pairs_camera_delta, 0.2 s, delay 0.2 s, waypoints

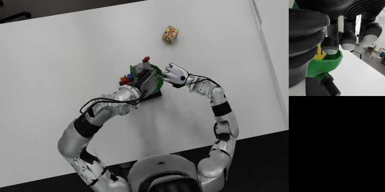R 90 -72 772, -22 -6 97, 88 41 23, 84, tips -17 -52 136, -18 -153 128, 2 -77 89, 16 -82 84, 33 -86 75. L -8 -65 623, -29 -48 83, 95 -27 17, 6, tips -2 85 129, -5 105 128, 3 80 84, 18 83 80, 32 84 73. Camera 864, 0 -24 -97

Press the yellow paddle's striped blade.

R: position x=+2 y=-1 z=+6 rotation rx=+2.6 ry=+1.9 rz=+0.8 grip=+4 thumb thumb_x=+0 thumb_y=-1 thumb_z=+0 index index_x=+0 index_y=+1 index_z=+0 ring ring_x=+0 ring_y=+0 ring_z=+0 | L: rotation rx=+0.1 ry=-0.4 rz=-0.1 grip=-6 thumb thumb_x=+0 thumb_y=+0 thumb_z=+0 index index_x=+0 index_y=+0 index_z=+0 ring ring_x=+0 ring_y=+0 ring_z=+0
